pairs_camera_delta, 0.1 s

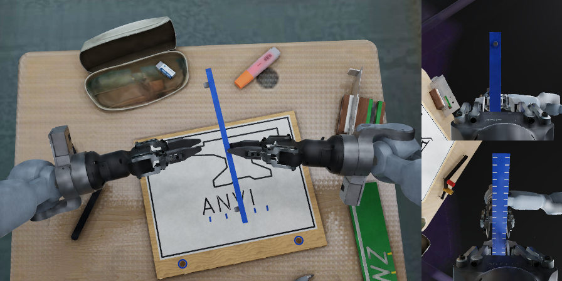R 40 14 1141, -100 -6 -7, 5 31 -95, 24. L -28 10 1135, 97 -24 -3, 5 32 -95, 43. Camera 1324, 0 -29 -96

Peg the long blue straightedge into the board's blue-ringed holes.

R: position x=+0 y=+0 z=+0 grip=-11 | L: position x=-3 y=-1 z=+2 rotation rx=-0.2 ry=-0.4 rz=-0.2 grip=+1
